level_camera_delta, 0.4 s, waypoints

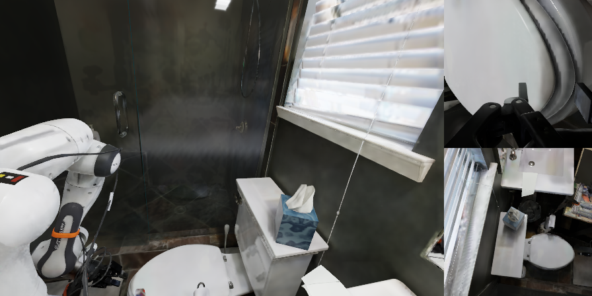R -372 876 515, 75 64 16, -62 77 -14, 50. Camera 558, 3 38 93, 100 -8 0

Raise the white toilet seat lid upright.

R508510506500500500501
